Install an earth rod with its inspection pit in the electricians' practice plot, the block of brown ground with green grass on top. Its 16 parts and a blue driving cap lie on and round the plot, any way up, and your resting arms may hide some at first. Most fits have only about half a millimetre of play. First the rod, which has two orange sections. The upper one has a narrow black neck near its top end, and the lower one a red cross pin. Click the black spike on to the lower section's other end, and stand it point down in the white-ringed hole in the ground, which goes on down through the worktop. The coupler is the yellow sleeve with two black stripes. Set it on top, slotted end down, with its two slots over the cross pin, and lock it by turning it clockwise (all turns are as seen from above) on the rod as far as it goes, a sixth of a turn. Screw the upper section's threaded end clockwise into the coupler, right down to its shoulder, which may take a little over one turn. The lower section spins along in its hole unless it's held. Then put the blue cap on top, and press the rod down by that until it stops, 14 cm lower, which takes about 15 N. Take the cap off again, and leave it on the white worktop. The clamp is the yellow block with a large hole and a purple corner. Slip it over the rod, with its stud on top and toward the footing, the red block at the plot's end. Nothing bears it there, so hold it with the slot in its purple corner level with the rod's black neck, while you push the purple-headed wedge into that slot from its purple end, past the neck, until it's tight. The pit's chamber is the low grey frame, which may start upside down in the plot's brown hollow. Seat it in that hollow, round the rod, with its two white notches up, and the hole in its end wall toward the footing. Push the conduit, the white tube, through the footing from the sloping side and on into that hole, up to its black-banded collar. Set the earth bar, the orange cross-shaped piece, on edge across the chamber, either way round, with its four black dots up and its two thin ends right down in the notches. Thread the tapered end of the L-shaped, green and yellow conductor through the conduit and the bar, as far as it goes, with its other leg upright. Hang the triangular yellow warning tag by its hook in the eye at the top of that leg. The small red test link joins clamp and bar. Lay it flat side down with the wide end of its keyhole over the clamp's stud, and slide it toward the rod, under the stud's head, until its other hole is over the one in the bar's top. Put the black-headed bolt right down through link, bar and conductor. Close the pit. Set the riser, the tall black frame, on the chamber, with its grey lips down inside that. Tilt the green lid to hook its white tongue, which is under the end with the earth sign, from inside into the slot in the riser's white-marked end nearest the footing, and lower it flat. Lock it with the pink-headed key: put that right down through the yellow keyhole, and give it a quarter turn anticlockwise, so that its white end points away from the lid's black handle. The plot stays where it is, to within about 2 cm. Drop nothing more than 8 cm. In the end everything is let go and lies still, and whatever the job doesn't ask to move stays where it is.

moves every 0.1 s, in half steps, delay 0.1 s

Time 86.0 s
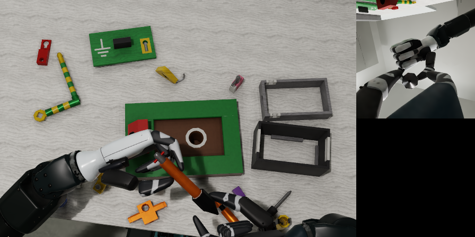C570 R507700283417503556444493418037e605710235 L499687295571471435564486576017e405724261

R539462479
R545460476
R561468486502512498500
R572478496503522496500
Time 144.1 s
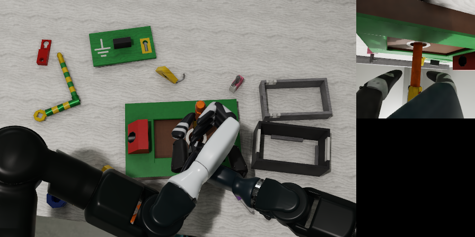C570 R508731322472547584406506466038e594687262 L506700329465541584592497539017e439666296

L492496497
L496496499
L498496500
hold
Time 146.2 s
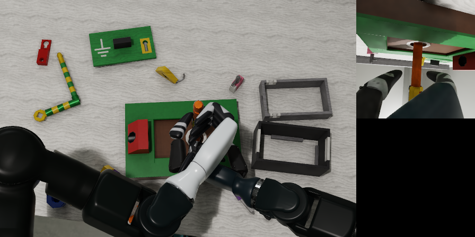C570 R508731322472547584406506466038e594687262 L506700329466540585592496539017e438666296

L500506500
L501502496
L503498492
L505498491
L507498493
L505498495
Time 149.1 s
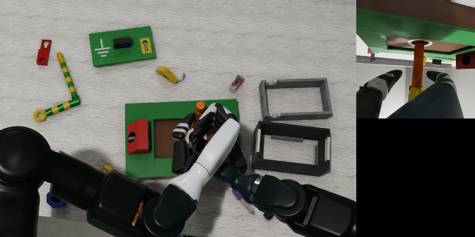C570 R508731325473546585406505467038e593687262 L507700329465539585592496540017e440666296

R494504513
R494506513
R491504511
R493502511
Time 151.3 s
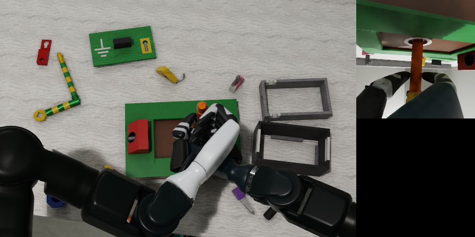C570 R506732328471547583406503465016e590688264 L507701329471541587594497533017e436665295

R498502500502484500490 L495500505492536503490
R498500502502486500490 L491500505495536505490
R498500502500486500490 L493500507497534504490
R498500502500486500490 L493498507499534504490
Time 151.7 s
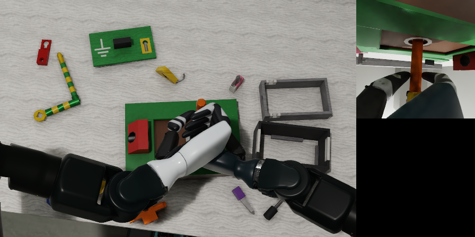C570 R506732328462547580411504455016e590687264 L508702330493545589600500508017e424661294

R500500502500486500490 L493496507501534504490
R500502502502486500490 L493496505500536502490e452498486
R498502502502486500490 L495496505502536502490e456502486
R498502502500486500490 L495498505500534500490
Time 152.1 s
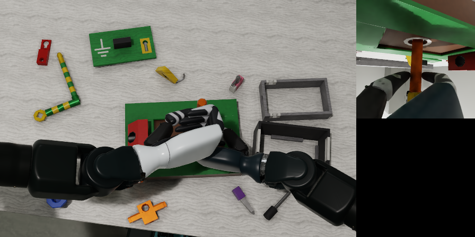C570 R506732328454547576416504446016e590686265 L508703330515546587598502482017e415659292

R500502502500486500490 L497498504500534500490
R498502502500486500490 L497496504502534500490
R498502502500486500490 L497498504502536502490
R498502502500484500490 L497498504502536502490
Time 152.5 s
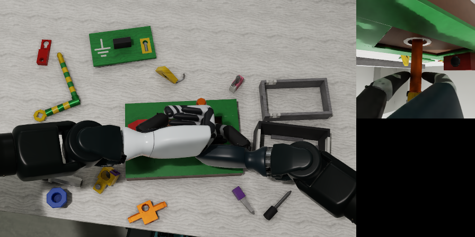C570 R506732328446547570422504438016e588686266 L509703330536547581591501459017e411659290

R500502502502486500490 L499496504502536500490
R500502502502486500490e488516504 L499498506502534500490
R500502502500486500490e486520504 L499498506502534502490
R499502504498488502490 L501500506504536501490
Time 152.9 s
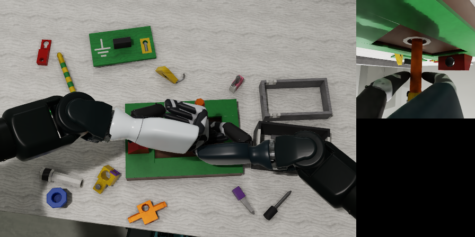C570 R506731328439547564430505429016e586687267 L509702330555547569578501437017e412661291

R498504502498488502490 L501500506504536501490e532528512
R498502502500486500490 L503500506502536502490e540532513
R498502502500492500490 L503500506502520500490
L503500506502506500490
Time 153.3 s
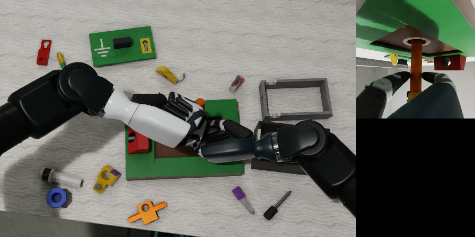C570 R506732328433547558436504423016e583688269 L509703330570547554561501421017e417665293

hold
hold
L500496500
L500496500
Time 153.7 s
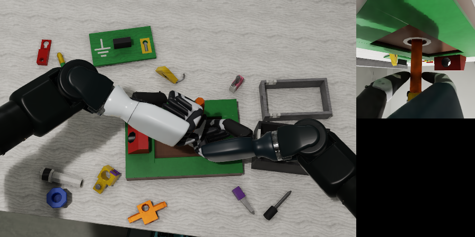C570 R506732328433547557436503423016e582688269 L509703330570547553560501420017e419666293

hold
hold
hold
L500500500500500500526
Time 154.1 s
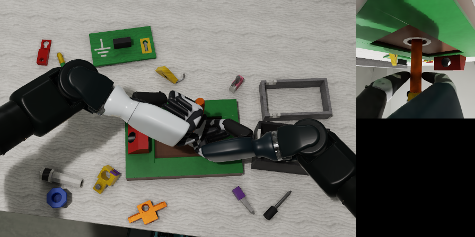C570 R506732328433547557437504423016e582688269 L509703330571546554560502420017e419666293

L498504500500500500526
L500504500500500500516
L498504500500500500505
hold
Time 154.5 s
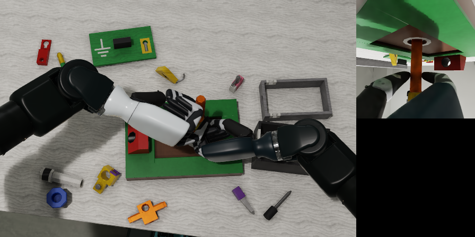C570 R506732328433547557437504423016e582688269 L509703330571546554560502420030e419666293

hold
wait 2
R500500500500504500490 L500502500500496500500
R500500500500508500490 L500500500500492500500
R504502501500514500490 L500500498500486500500
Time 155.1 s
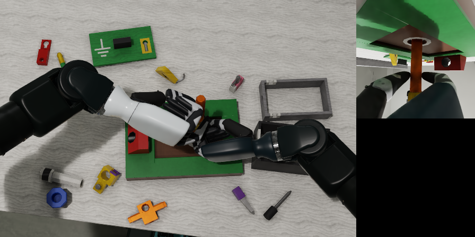C570 R506732328433547558436504423016e583688269 L509703330570546555561502421030e418666293

R504500501500518500490 L500500498498482500500
R504500501500524500490 L499500496498478500500
R504498501500528500490 L499500494500474500500
R506498501500532500490 L499500492498470500500
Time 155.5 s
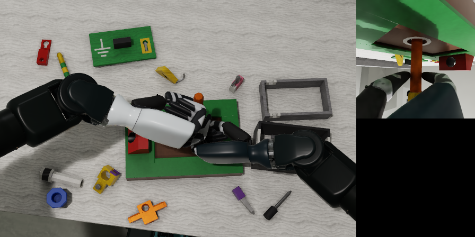C570 R506732328442547566426504432016e586688267 L510703331562545564571502430030e414664292

R506500499500534500490e523518479 L501498490498468500500
R504500497500536500490e517522479 L501498490498468500500
R505500495500536502490 L501498490498468500500e485506494
R505502495498536502490 L501500490498466500500e492510497
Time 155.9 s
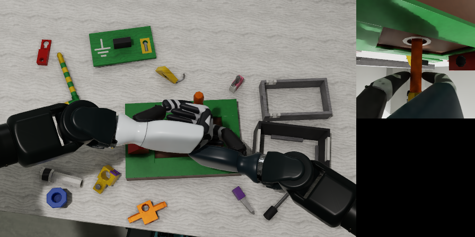C570 R505732329459547578413504452016e589691264 L509704331545546577585503448030e410663290

R503504496498534500490 L503498490498466498500
R501504496500534498490 L503502490498468498500
R501504496500534500490 L503502490498468498500
R501502496500534500490e482502513 L504504487498468500500
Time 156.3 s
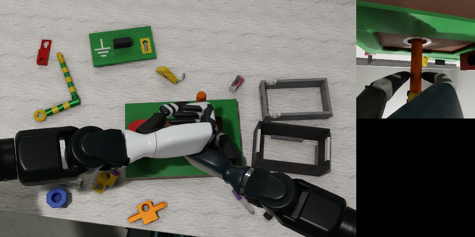C570 R506732329479547586403504475016e588694263 L508703332524545586596502472030e410665290

R499502496498534500490e474496520 L506504487498468500500e534496512
R499502496500532498490 L506502487498470500500e542494512
R497498496500532498490 L509500489498470500500
R497502494500532498490 L507498491498468500500
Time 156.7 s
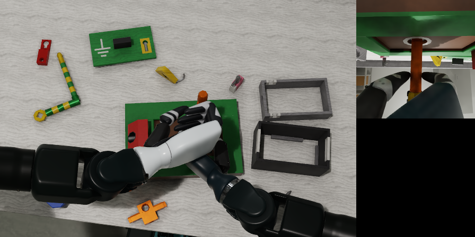C570 R506732329501547588400503499016e583696266 L507703332503546589600501496030e416666292

R493502495500532498490e453504523 L509500489498468500500
R495504495498532498490e449500525 L511498488500470500500
R493502495498532498490 L511500490500470500500
R494500497502518500490 L509500491498482500500
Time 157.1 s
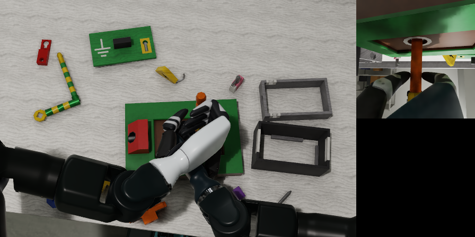C570 R506732329522547585403503523016e575698269 L506703332481546587598501520031e425668294

R494502497 L509500491
R497504496 L503498496
R504502499
R504502499
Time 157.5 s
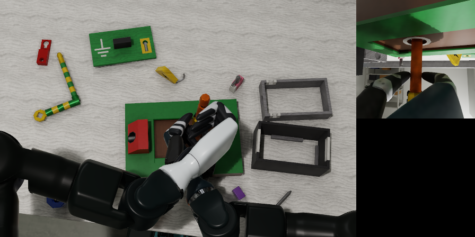C570 R506732329527547584404503529016e571700270 L508704330478547586597501524031e430669295

hold
hold
hold
hold
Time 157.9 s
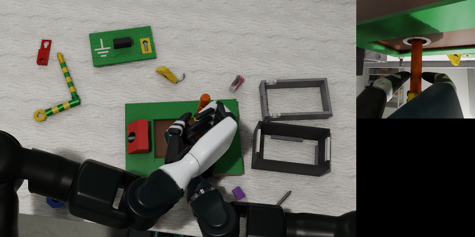C570 R506732329527547584404503529016e571700270 L508703330477547585597501525031e430669295

L500500500500502500467
L500500500500500500467
L500502500500500500490
L500502500500502500489
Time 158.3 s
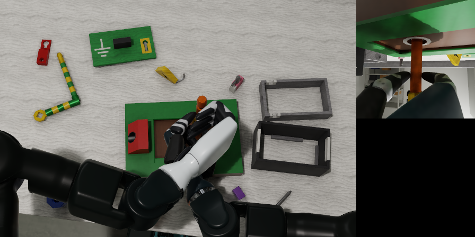C570 R506732329527547584404503529016e571700270 L508703330477547585597502525017e430668295

L500500500500502500489
hold
hold
hold
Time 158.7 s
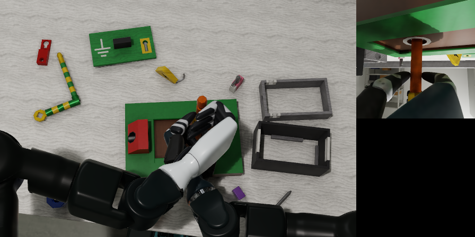C570 R506732329527547584404503529016e572699270 L508703330478547585597501525017e429668295

hold
R500500500500490500490 L500502500502508498490
R498500500500482500490 L498502500502518498490
R498500500500472498490 L496502501501528496490
R502500502500468498490e544460494 L494502501501532496490
R502500502500464498490e546456494 L492502503501532496490
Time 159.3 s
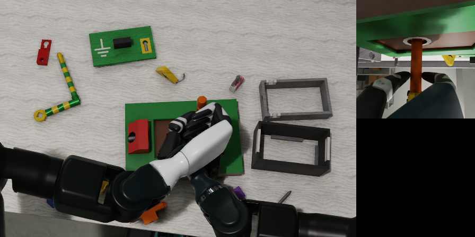C570 R506732329516547587401503516016e577697269 L508704330492546588600499510017e423668294

R502496502502464498490 L493502505501532496490
R502496502502466498490 L495502505501532496490
R502498502500466500490 L495502505499532496490
R502498502500466500490 L497500504500532498490
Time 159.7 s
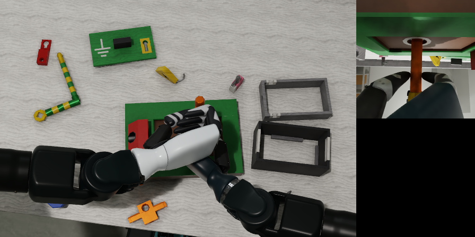C570 R506732329494547588400503492016e584691267 L508704330514546588599497486017e413667291

R502498502500466498490 L499500504500532500490
R502498502502466498490 L500500502500532500490
R503498504502466498490 L501498504502532498490
R503498504500466500490 L501500504500534500490
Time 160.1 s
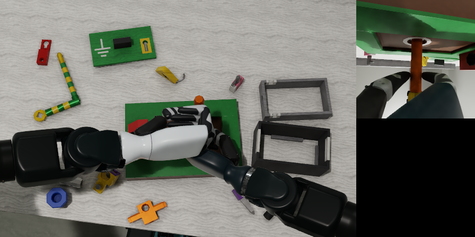C570 R506732329473546584405503468016e589687266 L508704330534546582593496463017e408666289

R502498502500466498490 L501500504500534500490
R503498504502468498490 L503500504502534500490
R503498506502468500490 L504500503502532500490
R501498504502466500490 L505500505500532500490
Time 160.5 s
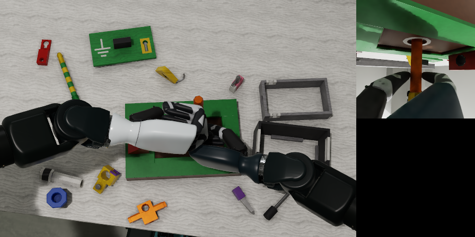C570 R506732328454546576416503447016e589685266 L508704330553546571581496442017e409666290

R500498502500466498490 L505500505500534500490
R499498504500466498490 L505500505502532500490e538524511
R499500504502466498490e466520515 L507500505502532500490e544528512
R496500503502480498490e477520509 L507498505500518498490
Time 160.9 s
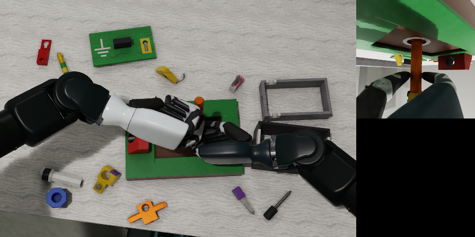C570 R506732328436546562432503427016e585685268 L508704329568546556565497424017e414668292

R494500503 L507500505
R496498503 L506498503
L506498501
L506498499
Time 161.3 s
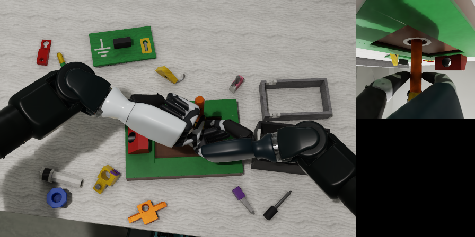C570 R506732328433546559435503424016e583687269 L508704330571547552561496421017e417670292

L506498499
L506498499
L504498499
L502500500500500500526
L498502500500500500526
L498502500500500500516
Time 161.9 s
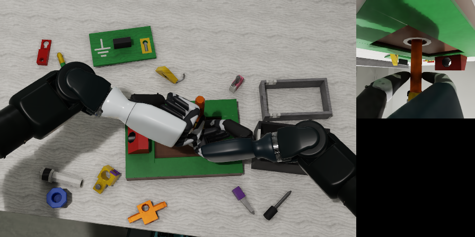C570 R506732328433546558435503424016e583687269 L509704330572546552560496420023e417670292

L494504503498500502505
L494504503
L494504503
L494504501
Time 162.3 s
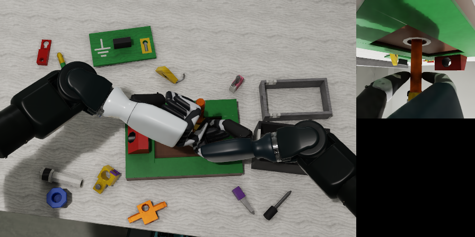C570 R506732328433546558436504424016e583687269 L509704330572546552560496420030e418670293

L494504501
L496502501
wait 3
R500500500500504500490 L500500500500496500500
R500500500500508500490 L500500500500492500500
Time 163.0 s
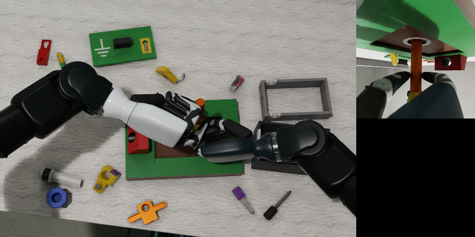C570 R506732328434547558435504424016e583687269 L509704330572546552560496420030e418670292

R502500502500512500490 L500500500500486500500
R502500502500516500490 L498500500500484500500
R502500502502522500490 L497500496500478500500
R502498500502528502490e525514478 L499500496500474500500
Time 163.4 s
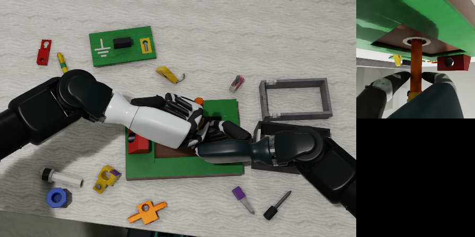C570 R506732328439547564429504429016e585687268 L509704330566546559568497427030e415669292

R502498498500530502490e525518478 L499502492500472498500
R501500496500534502490 L499502494500468498500
R501500496500534502490 L499502492498466500500
R503500496500534502490 L501500490498468500500
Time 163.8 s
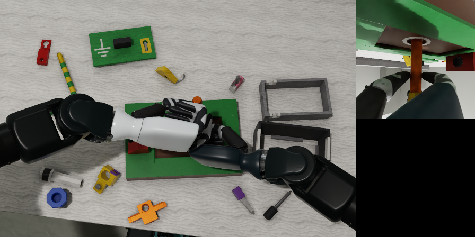C570 R505732328454547576416505446016e589689265 L509705331552546572582497443030e410668290

R503500496500534502490 L501498490500468498500
R501502496500534502490 L501498492500468498500
R499502496500532502490 L501502492498468500500
R499502496498532500490 L501500494498468500500
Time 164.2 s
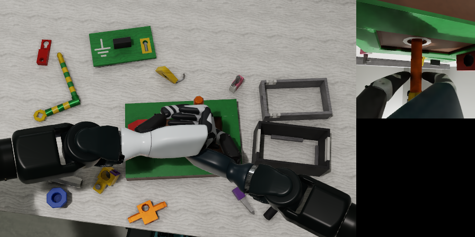C570 R506732329473546584405504468016e589692264 L508704331533546583594497465030e408669289

R499502496498532500490e479508511 L505500491500470498500
R497502494500532500490e474504516 L507500489500470498500
R493500495500518500490 L507502489498484500500
R493500495 L507502489
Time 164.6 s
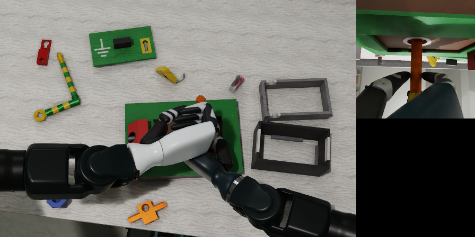C570 R506732329492547588401504490016e586694265 L507704331514546588599496486030e411670290

R497502496
hold
hold
hold
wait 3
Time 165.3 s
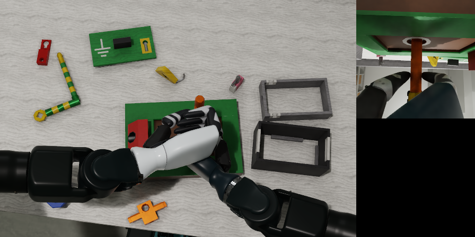C570 R506732329494547588401504491016e585694265 L508705330514546588599496486030e412671291

L500500500500498500467
L500500500500498500467
L502500500500500498490
L500500500500500498490
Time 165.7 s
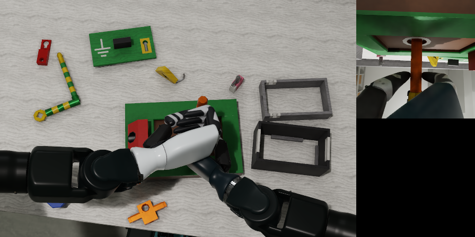C570 R506732329494547588401504491016e585694265 L508704330513546588599496487016e412671291

L500500500500500500490
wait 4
R500500500500492500490 L498500500502508500490
R500500500500482500490 L498500500502518500490
R498500498500474498490 L498500500502524502490
R504498503502474498490 L495500505502524502490
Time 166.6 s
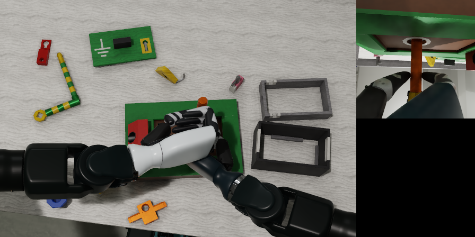C570 R506732329487547587401504483016e587692265 L508704330520546587598496479016e410670290

R504498503502472498490 L495502505502524502490
R504498503502472498490e512472500 L493504505503524504490
R504500501500474498490e508474503 L495502505504526503490
R504498501502474498490 L495502505504526503490
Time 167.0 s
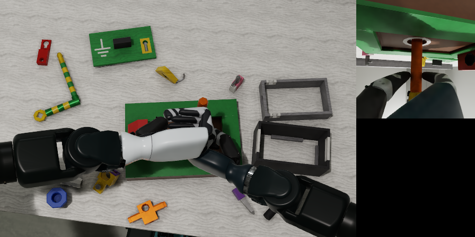C570 R506732329471547583406503466016e589689264 L508705330536545582592496462017e408669289

R503496504502484498490 L495504505502514502490
R502498502502494498490 L497504504
hold
hold
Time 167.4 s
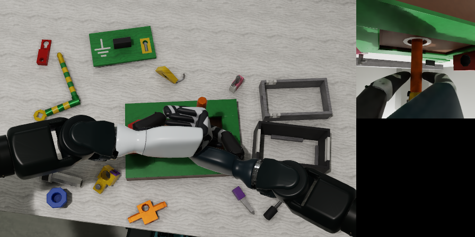C570 R506732329464547581409503458016e590687265 L508705330542544579589497454017e407669289

hold
L498502500500500500526
L498502500500498500526
L498500500500498500516
L500498500500500500505
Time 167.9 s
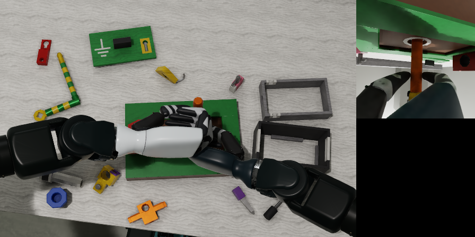C570 R506732328464547581410504457016e590687265 L508705330543544579589497454030e407669289

hold
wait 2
R500500500500500500527
R500500500500500500527
R500500500500500500516
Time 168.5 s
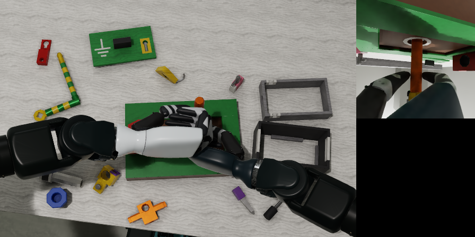C570 R506732328464547581410504457023e590687265 L508705330543544579589497454031e407669289

R500500502500500500506
hold
hold
hold
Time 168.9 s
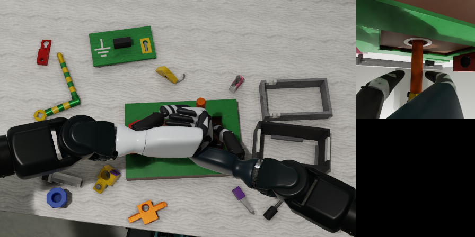C570 R506732329464547580410505457031e590687265 L508705330543544579589497454031e407668289

hold
R505498489 L497492496500500500516
R509498479 L494482489500500500516
R518492467 L489468481500500500509
R527488462500504502500 L487454476
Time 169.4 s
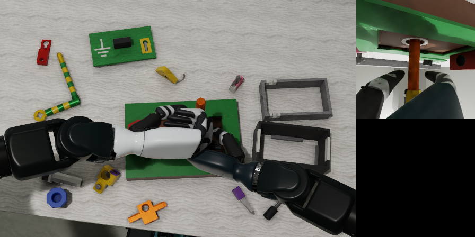C570 R506731326463547580410504456031e591686264 L507703329542545579589498454042e406667288

R541476460499508508500 L480450474497496496500
R549466459496512515500 L476452473493494495500
R558456464495516521500 L470470476487492494500
R560450468497518523500 L467482482485490492500
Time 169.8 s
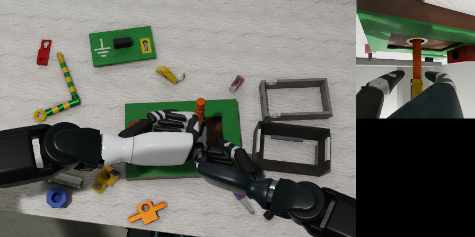C570 R512726318463546581409498459031e599684257 L503696324541547578590493457043e400663286

R557460474496516519500 L470492486487490492500
R559464472496516517500 L470500488485490492500
R560460470498518516500 L468506486481488491500
R562458465498518516500 L466506488481486491500
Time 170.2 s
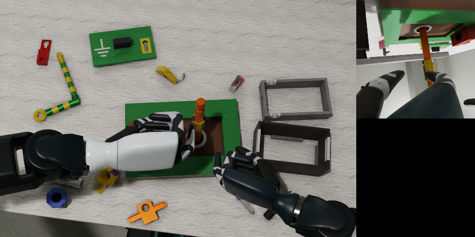C570 R520718312465543583406485468031e608682248 L498694321539553575592485464043e395662282

R564462465498516514500 L466508486481486492500
R568462465497516510500e542490426 L466510486479488493500
R568464467499518510500e540490424 L466510486481488492500
R570472462497520506500 L464510487481486492500
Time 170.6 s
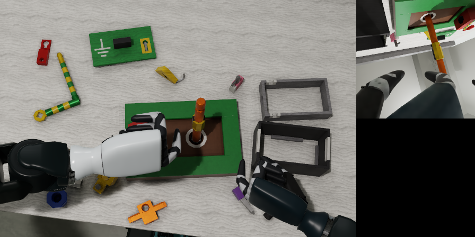C570 R530708306468540586406476476031e616679236 L491696319535561571594475475043e389663278

R571478458496518503500 L464512485479486493500
R569470460498518502500 L464512487479486495500
R570468462500518498500e526466420 L462514487479486495500
R572472462499518494500e521462418 L462514487479486495500
